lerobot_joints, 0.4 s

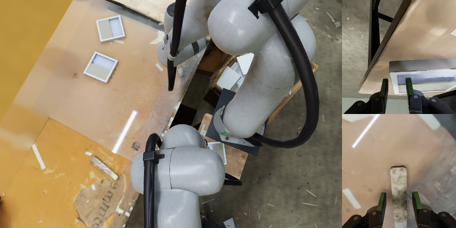R joints -16 9 -11 -158 8 167 15, 336 -470 21, 0 0 -100, -74 -67 0, 46. L joints -55 57 -20 -130 -111 160 21, -22 -92 -193, -52 -27 -81, 45 -89 0, 32. Camera 165 8 1007, 9 -22 -97, -93 -37 0
{"right_j1.pos": -16.3, "right_j2.pos": 8.9, "right_j3.pos": -11.4, "right_j4.pos": -157.9, "right_j5.pos": 7.6, "right_j6.pos": 166.6, "right_j7.pos": 14.6, "right_grip.pos": 51, "left_j1.pos": -55.3, "left_j2.pos": 57.2, "left_j3.pos": -19.8, "left_j4.pos": -129.8, "left_j5.pos": -110.9, "left_j6.pos": 159.5, "left_j7.pos": 20.6, "left_grip.pos": 36}

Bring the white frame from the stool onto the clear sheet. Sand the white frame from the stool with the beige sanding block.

{"right_j1.pos": -16.7, "right_j2.pos": 9.6, "right_j3.pos": -11.0, "right_j4.pos": -157.2, "right_j5.pos": 8.6, "right_j6.pos": 166.7, "right_j7.pos": 13.2, "right_grip.pos": 51, "left_j1.pos": -55.9, "left_j2.pos": 58.4, "left_j3.pos": -19.5, "left_j4.pos": -128.7, "left_j5.pos": -111.1, "left_j6.pos": 160.1, "left_j7.pos": 20.6, "left_grip.pos": 35}
